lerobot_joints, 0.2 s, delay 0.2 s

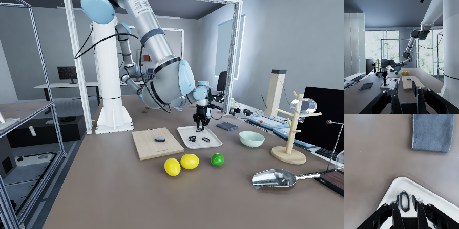R joints 45 -58 77 -74 120 32, 570 -296 22, 0 0 -100, 38 -93 0, 42. L joints -34 -108 -80 -224 -113 -25, 349 177 280, -1 -100 0, -100 1 0, 46. Camera 49 -1247 464, 29 91 -31, 95 -31 0
{"right_j1.pos": 45.4, "right_j2.pos": -58.1, "right_j3.pos": 76.5, "right_j4.pos": -73.7, "right_j5.pos": 119.6, "right_j6.pos": 31.7, "right_grip.pos": 48, "left_j1.pos": -34.4, "left_j2.pos": -108.0, "left_j3.pos": -79.6, "left_j4.pos": -223.7, "left_j5.pos": -112.8, "left_j6.pos": -24.6, "left_grip.pos": 52}

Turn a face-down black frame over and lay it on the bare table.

{"right_j1.pos": 45.1, "right_j2.pos": -58.2, "right_j3.pos": 76.3, "right_j4.pos": -72.8, "right_j5.pos": 119.3, "right_j6.pos": 32.2, "right_grip.pos": 2, "left_j1.pos": -34.4, "left_j2.pos": -108.0, "left_j3.pos": -79.6, "left_j4.pos": -223.7, "left_j5.pos": -112.8, "left_j6.pos": -24.6, "left_grip.pos": 52}
